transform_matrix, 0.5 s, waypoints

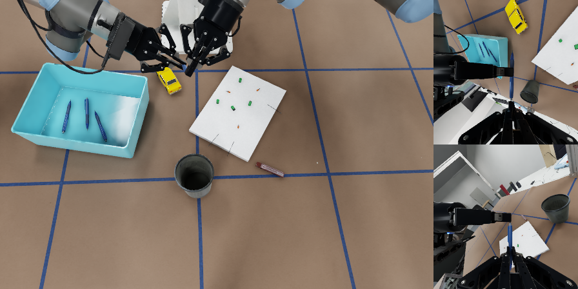R 361 -46 228, 21 84 -49, 55 -52 -65, 9. L 424 -22 278, 55 -51 -66, 21 85 -49, 4. Camera 847 -9 802, -41 7 -91, 6 100 5
right matrix: 0.807 0.550 0.214 0.361 0.131 -0.520 0.844 -0.046 0.575 -0.653 -0.492 0.228; gripper: 0.009
left matrix: -0.807 0.208 0.553 0.424 -0.135 0.847 -0.515 -0.022 -0.575 -0.490 -0.655 0.278; gripper: 0.004

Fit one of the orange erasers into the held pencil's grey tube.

right matrix: 0.807 0.550 0.215 0.361 0.129 -0.520 0.845 -0.047 0.576 -0.654 -0.491 0.228; gripper: 0.000
left matrix: -0.808 0.208 0.552 0.419 -0.136 0.845 -0.517 -0.022 -0.573 -0.492 -0.655 0.275; gripper: 0.000
